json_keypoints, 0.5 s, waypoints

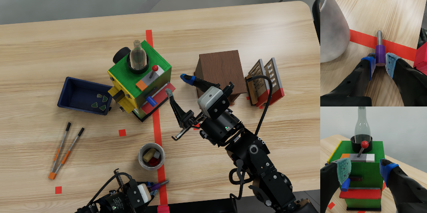R 346 -54 258, 79 61 -7, 61 -79 1, 38. L 138 20 11, 28 -77 -58, -94 -33 -1, 13. Camera 149 0 813, 26 -3 -96, -10 -99 0
{"right": {"points": [251.2, -126.7, 266.3, 328.5, -30.9, 257.1, 363.7, -76.6, 257.9]}, "left": {"points": [105.0, 111.9, 80.6, 122.3, 14.1, 11.2, 153.9, 25.1, 11.6]}}

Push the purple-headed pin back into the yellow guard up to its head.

{"right": {"points": [251.2, -126.6, 266.6, 328.5, -30.9, 257.2, 363.6, -76.6, 258.0]}, "left": {"points": [95.5, 136.8, 132.3, 130.8, 32.0, 84.6, 149.1, 40.0, 84.9]}}
